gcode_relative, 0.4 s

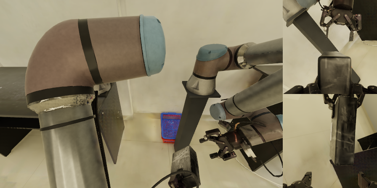R -269 -280 559, 1 77 -64, 45 57 69, 87. L -392 -149 567, 86 -31 -40, -50 -63 -59, 49. Camera -566 1 1115, 80 5 -59, 4 -100 -3

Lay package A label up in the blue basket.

T1 G91 G1 X0.0 Y0.0 Z0.0 A0.0 B0.0 C0.0 S87.5
T2 G91 G1 X18.1 Y-10.4 Z-10.6 A1.2 B-1.6 C-0.5 S9.4
